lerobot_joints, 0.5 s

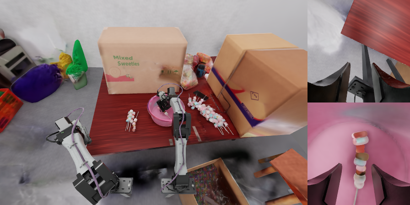R joints 2 138 119 -43 -23 -34, 552 -119 50, 42 41 -81, 68 -74 -2, 53. L joints 46 72 65 -59 5 10, 185 368 164, 35 23 -91, 56 -83 1, 38. Camera -104 -23 889, 65 -1 -76, 1 -100 2
{"right_j1.pos": 2.1, "right_j2.pos": 138.2, "right_j3.pos": 119.3, "right_j4.pos": -43.0, "right_j5.pos": -23.1, "right_j6.pos": -34.0, "right_grip.pos": 61, "left_j1.pos": 45.9, "left_j2.pos": 71.7, "left_j3.pos": 64.9, "left_j4.pos": -59.0, "left_j5.pos": 5.0, "left_j6.pos": 10.4, "left_grip.pos": 44}

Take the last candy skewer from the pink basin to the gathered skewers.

{"right_j1.pos": 1.7, "right_j2.pos": 139.1, "right_j3.pos": 115.9, "right_j4.pos": -37.3, "right_j5.pos": -22.5, "right_j6.pos": -32.8, "right_grip.pos": 62, "left_j1.pos": 45.9, "left_j2.pos": 71.7, "left_j3.pos": 64.9, "left_j4.pos": -59.0, "left_j5.pos": 5.0, "left_j6.pos": 10.4, "left_grip.pos": 44}
